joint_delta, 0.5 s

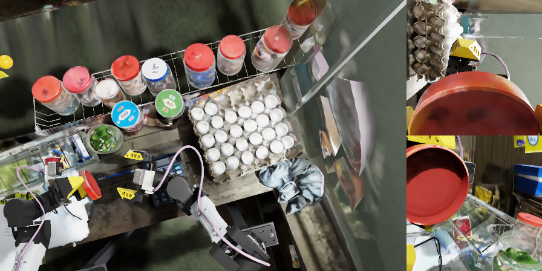R joints 33 100 42 61 -31 0, 341 13 224, 43 90 4, 90 -44 2, 94. L joints -5 88 45 34 70 -90, 344 124 250, 26 -97 -6, 16 -1 99, 90. Camera 350 -231 1235, 4 -1 -100, -24 -97 0

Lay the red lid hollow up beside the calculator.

R456459483424255491501 L447607533662543492459
